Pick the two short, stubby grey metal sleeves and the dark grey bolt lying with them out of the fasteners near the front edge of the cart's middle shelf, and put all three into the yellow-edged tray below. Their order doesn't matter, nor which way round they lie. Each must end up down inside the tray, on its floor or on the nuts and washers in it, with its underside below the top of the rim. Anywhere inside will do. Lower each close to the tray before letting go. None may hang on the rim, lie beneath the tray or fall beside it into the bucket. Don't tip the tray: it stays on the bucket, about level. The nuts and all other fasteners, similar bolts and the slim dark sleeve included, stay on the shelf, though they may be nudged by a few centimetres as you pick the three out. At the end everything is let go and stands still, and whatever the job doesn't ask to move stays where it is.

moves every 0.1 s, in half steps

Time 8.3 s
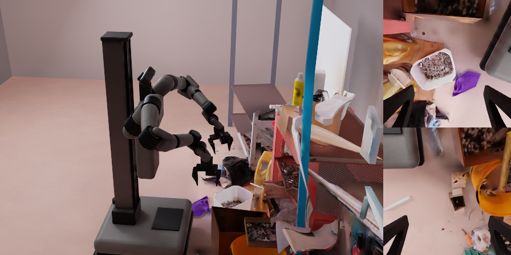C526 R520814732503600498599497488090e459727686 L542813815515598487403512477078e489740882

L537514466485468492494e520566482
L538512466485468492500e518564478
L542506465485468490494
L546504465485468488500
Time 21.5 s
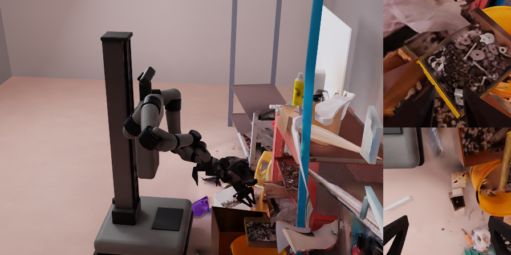C526 R520814732503600498599497488090e459727686 L580852749560566455440501420031e482801815

L527454525494480501500
L511478509496490502500
L502492502
hold
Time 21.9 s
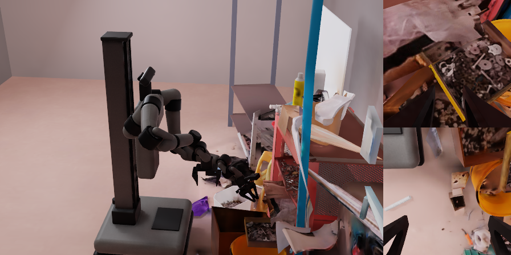C526 R520814732503600498599497488090e459727686 L583847751563565458445499416031e481801814

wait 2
L509484513498494500500
L521466528500490498500
L539440548500484496500
L546426557500480496500
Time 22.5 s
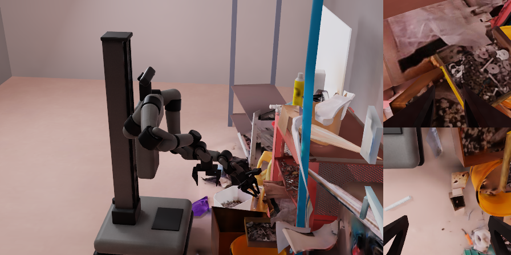C526 R520814732503600498599497488090e459727686 L587841758566566464452499412031e482801814

L557414564499476494506
L557410558499476492506
L557412558497478494505
L557416560499478494500
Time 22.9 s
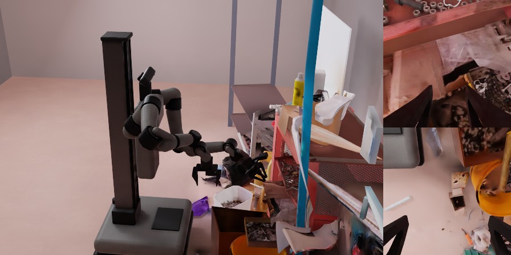C526 R520814732503600498599497488090e459727686 L597826771573563475468500405037e486798812

L560430550499482494500
L560446536500488496500e537468474
L558462532500490498500e538466476
L533482510
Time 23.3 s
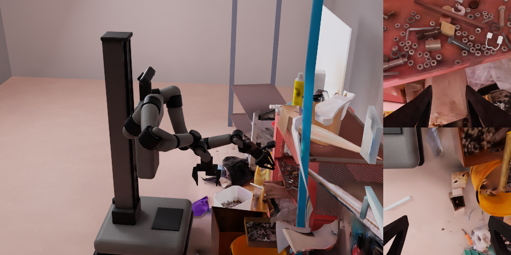C526 R520814732503600498599497488090e459727686 L608816780577562483478501403037e492793808

L532490501
L537496504
L541494510
L534488502
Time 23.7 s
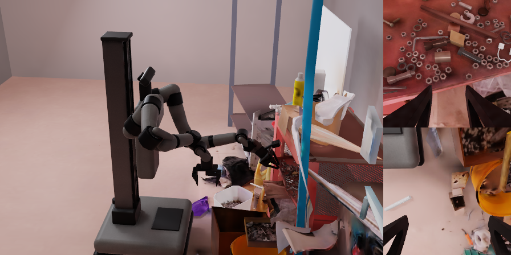C526 R520814732503600498599497488090e459727686 L615816783577562484478501402037e498788808

L528490499
L522494500
L518496498
L516496496
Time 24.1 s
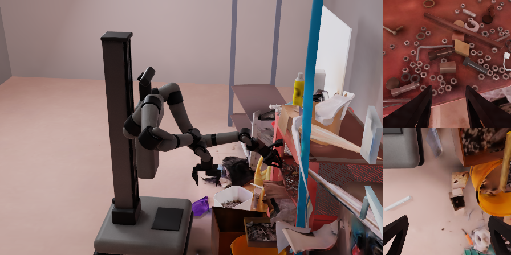C526 R520814732503600498599497488090e459727686 L618816784577562483478501402037e501785809

L516496496
L514496496
L514498496
L514496496
